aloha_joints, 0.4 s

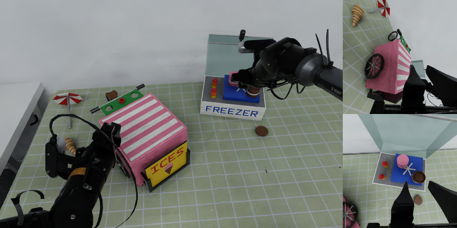R joints 15 117 -97 -18 41 26, 528 -217 150, 56 -3 -83, -4 -100 1, 54. L joints -52 73 -26 -74 -48 -25, 309 157 210, 94 -9 -32, 27 -36 89, 32. Camera 17 9 606, 66 3 -75, 0 -100 -5
[-0.915, 1.277, -0.458, -1.295, -0.834, -0.442, 0.32, 0.256, 2.043, -1.687, -0.317, 0.723, 0.454, 0.54]

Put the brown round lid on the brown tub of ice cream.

[-0.915, 1.277, -0.458, -1.295, -0.834, -0.442, 0.32, 0.198, 1.950, -1.387, -0.257, 0.577, 0.372, 0.55]
